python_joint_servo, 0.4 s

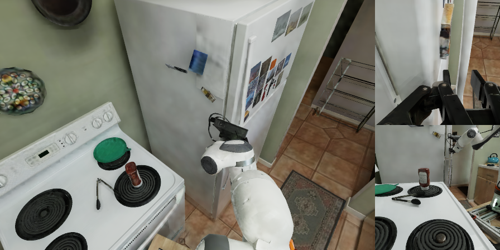R joints 41 -26 -35 -143 -121 155 -64, 581 45 255, 92 -14 -37, -15 -99 0, 33. Camera -123 -14 965, 65 30 -70, 40 -91 -2
arm.servo_j([0.708, -0.455, -0.609, -2.498, -2.120, 2.713, -1.111])
arm.gripper.move(0.033)

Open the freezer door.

arm.servo_j([0.695, -0.475, -0.623, -2.513, -2.142, 2.723, -1.110])
arm.gripper.move(0.000)
